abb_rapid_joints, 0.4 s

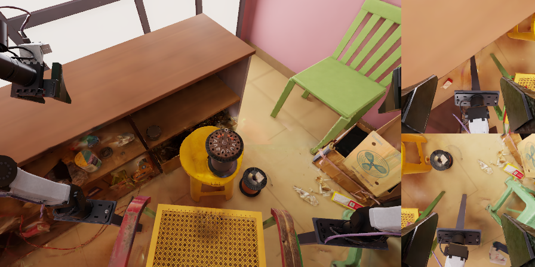R joints -10 85 111 -87 -6 -11, 279 -497 474, 49 2 -87, 4 -100 0, 87. L joints 12 86 110 -88 6 10, 274 508 464, 46 -1 -89, 2 -100 2, 87. Camera -92 -2 883, 53 8 -84, 8 -100 -4
T_ROB_R: MoveAbsJ [-10.3,85.3,111.2,-86.8,-6.4,-10.9], vmax, fine, tool0;
T_ROB_R: g_MoveTo 87.0;
T_ROB_L: MoveAbsJ [11.9,86.1,110.0,-87.5,5.9,9.6], vmax, fine, tool0;
T_ROB_L: g_MoveTo 87.0;

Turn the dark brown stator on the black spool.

T_ROB_R: MoveAbsJ [-3.3,81.9,103.7,-81.4,-7.8,-9.7], vmax, fine, tool0;
